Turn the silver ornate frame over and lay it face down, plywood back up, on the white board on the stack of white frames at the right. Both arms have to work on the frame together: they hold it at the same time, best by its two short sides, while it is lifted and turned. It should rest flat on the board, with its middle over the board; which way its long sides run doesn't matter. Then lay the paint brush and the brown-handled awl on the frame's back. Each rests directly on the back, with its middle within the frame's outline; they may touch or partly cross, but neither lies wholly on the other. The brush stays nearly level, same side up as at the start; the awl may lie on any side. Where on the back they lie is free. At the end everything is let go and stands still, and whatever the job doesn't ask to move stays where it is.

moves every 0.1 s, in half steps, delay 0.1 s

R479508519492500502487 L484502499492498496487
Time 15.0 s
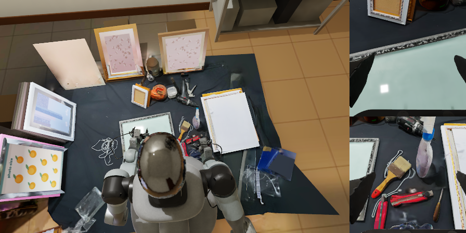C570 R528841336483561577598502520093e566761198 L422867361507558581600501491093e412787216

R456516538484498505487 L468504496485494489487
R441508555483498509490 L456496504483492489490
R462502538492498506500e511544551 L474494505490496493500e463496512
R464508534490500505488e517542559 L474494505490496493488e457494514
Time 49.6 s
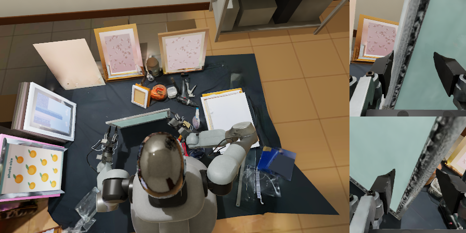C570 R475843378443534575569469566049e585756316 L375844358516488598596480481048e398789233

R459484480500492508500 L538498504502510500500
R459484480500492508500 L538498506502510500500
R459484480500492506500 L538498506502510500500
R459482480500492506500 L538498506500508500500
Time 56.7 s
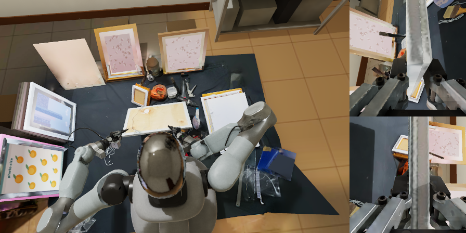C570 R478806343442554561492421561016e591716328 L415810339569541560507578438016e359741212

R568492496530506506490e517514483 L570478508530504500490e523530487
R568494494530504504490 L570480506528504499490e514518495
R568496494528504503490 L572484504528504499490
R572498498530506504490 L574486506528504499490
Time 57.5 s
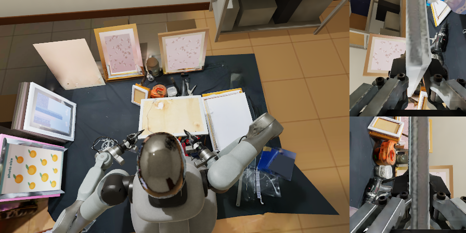C570 R503808337444530577497406534016e601725316 L439810338571523567501594466016e368753209

R576498502526506503490 L578488508524506497490e511534521
R552494507518504503490 L552484507516502497490e489510525
R550494507516502501490e533496444 L552484507512504497490
R564494507516504501490e540492428 L566486510512504497490
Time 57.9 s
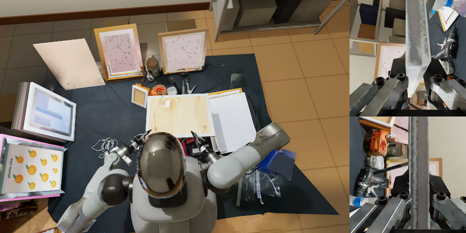C570 R515810336446521581499403524016e608727305 L451811339573516567500597477016e370759212

R578496506516506503490 L579486512514504497490
R552492509514504503490 L553486511510504497490e509526521
R550492509512502501490e523490451 L551486511508504496490e507524524
R562492509512502501490e527486439 L563486511510504497490
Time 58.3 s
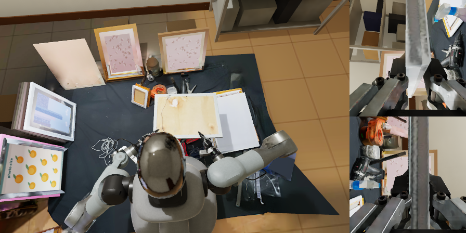C570 R527812335448516584500402519016e613726295 L463812340574513566499598482016e374766215

R578496506514504501490 L580490510510504495490
R552494509512504501490 L552488509508504496490
R550494509510502501490e512494467 L552488509506504496490
R562496509510504501490e514492459 L565490512508504496490
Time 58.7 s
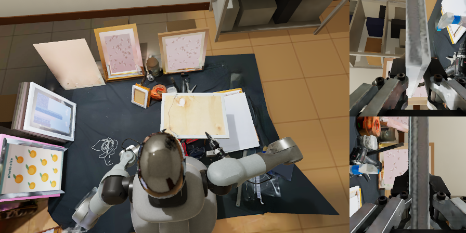C570 R538813335449513585500401515016e617725288 L475814341576510564499599486016e380772218

R578498506512504501490 L580492510508504494490
R550494507510502501490 L552490509506502496490
R550494507508502500490 L552488509504502496490
R562496507510502501490 L563490511506504496490
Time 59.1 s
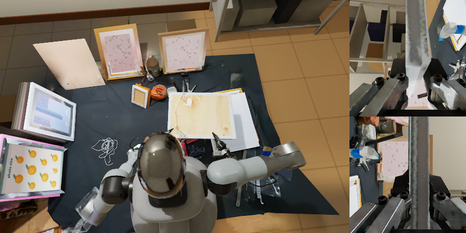C570 R550815335452510587500401512016e618724282 L486816342577508563498599489016e386779221

R576498508510504501490e505500472 L577494512506504496490
R550496509508502500490e505500472 L551492511504504496490
R550494509508502500490 L551490511504504496490
R562496509508502500490 L563492513504504496490
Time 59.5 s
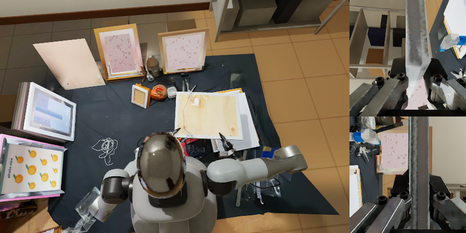C570 R561817335454509588501401510016e619724279 L498818343578507562498600490016e393784224

R576498510508502500490 L577494514504504496490
R550494509508502500490 L551490511504502494490
R550492511506502500490 L551490513502504494490
R561496513502502500490 L563494515500504496490e528522538
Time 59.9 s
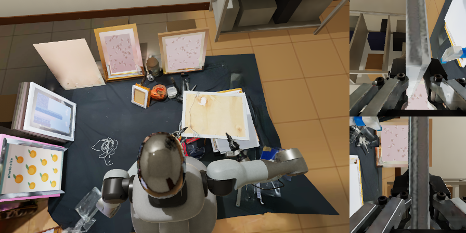C570 R573820335455508589501400510016e620725275 L509820345580507560498600491016e400789228

R575498514 L577494518500504496490
R550494511504502500490 L551490513
R550496511502502500490 L551492515498504496490
R561500515500504500490 L563496519496504498490e526516547
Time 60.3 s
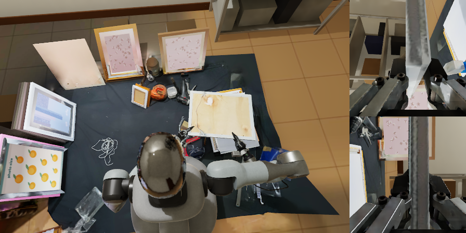C570 R584822336457510590502401512016e620724273 L521822347581508558498599489016e406792235

R573500518498504500490 L575498522494504498490e529518558
R549496513 L551492515
R549498515500502500490 L551496517496504496490
R559504517496502502490e503500488 L561502521494504496490
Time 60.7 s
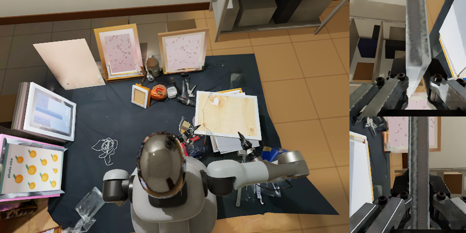C570 R595825337459514590502401516016e620724273 L532825350582512556497599484016e412795242

R571506520494502500490e503498486 L573504524492504498490e533512564
R549498515 L551494517494504498490e509506557
R547502517496502500490 L549498517494504498490
R557512519492502502490 L559508521490502497490
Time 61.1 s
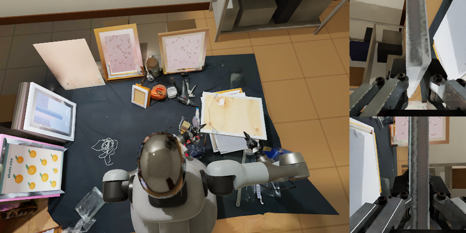C570 R605828339460520590503403523016e620724271 L543829353583516553496597477016e417797252

R569514524490504501490 L569512524488502497490e539502562
R545506520 L547500521492502498490e513498561
R539514520492500502490 L541510518490502497490
R545530522486500503490 L547526519484500499490
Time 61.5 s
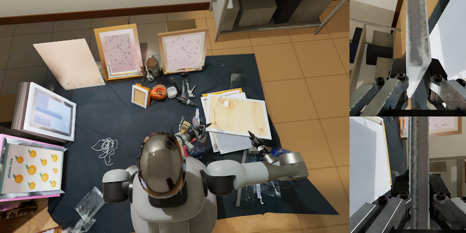C570 R615834341462528588505405532016e620726272 L553835355583522551494595468016e423797260

R555536525484500501490 L553534519480500499490e539494556
R535518522492500502490e498516494 L535514518488500497490e515492555
R525518521492500502490e498514492 L525512517492502498490
R523522521490500501490 L523518517490500497490
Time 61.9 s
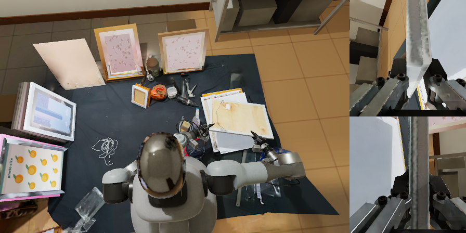C570 R622842343461538584507410544016e619729272 L560844357583530547493590456016e428796269

R521522523490500501490 L521518517488500497490
R519516523494502500490 L519510517490500497490e501486558
R517510521496502500490 L517502519494500498490e497484558
R513504519498500502490 L515496517498500498490
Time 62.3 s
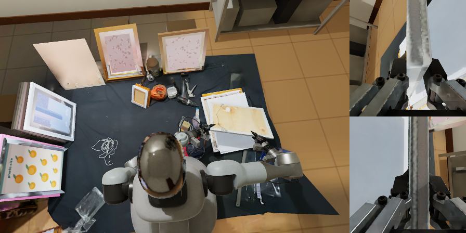C570 R625849344460546580508415552016e618732273 L563852358583535544492584447016e430795276

R511500519500500502490 L513492515498500498490
R509498519500500500490 L511490515
R509500519500500500490 L509492515498500496490
R509500519498502500490 L509492515
